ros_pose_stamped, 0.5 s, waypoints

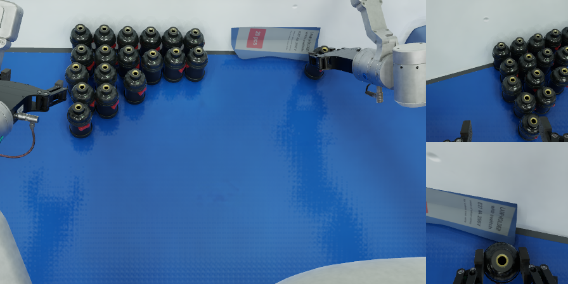R 617 -179 64, 68 19 -71, 27 -96 0, 35. L 463 333 177, 78 -20 -59, -24 -97 2, 71. Camera -1 203 857, 47 -17 -87, -8 -99 15
right_pose: {position: {x: 0.6170, y: -0.1788, z: 0.0645}, orientation: {x: -0.915, y: -0.125, z: -0.379, w: 0.051}}
right_gripper: {position: 0.0352}
left_pose: {position: {x: 0.4629, y: 0.3325, z: 0.1766}, orientation: {x: 0.885, y: -0.103, z: 0.450, w: 0.062}}
left_gripper: {position: 0.0706}

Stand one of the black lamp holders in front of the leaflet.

right_pose: {position: {x: 0.6209, y: -0.1791, z: 0.0625}, orientation: {x: -0.916, y: -0.122, z: -0.379, w: 0.053}}
right_gripper: {position: 0.0523}
